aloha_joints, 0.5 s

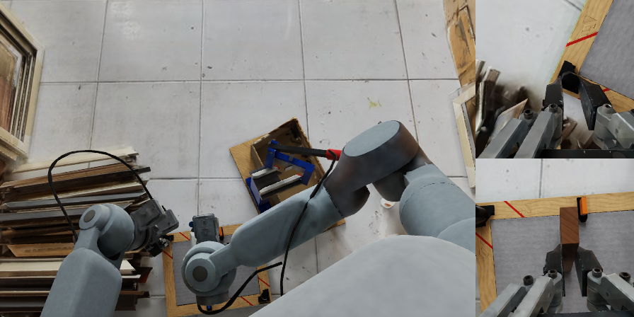R joints -22 71 -70 90 119 23 73, 317 -26 69, 26 -12 -96, -38 -92 1, 12. L joints 38 -67 23 -70 25 30 58, 403 59 37, 1 -27 -96, -100 -5 0, 17. Camera 105 27 1190, 32 -18 -93, -50 -87 0
[0.669, -1.177, 0.398, -1.225, 0.438, 0.518, 1.005, 0.17, -0.381, 1.244, -1.226, 1.567, 2.073, 0.395, 1.273, 0.12]

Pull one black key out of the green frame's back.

[0.654, -1.148, 0.397, -1.311, 0.437, 0.574, 1.053, 0.00, -0.380, 1.245, -1.226, 1.566, 2.073, 0.395, 1.270, 0.00]
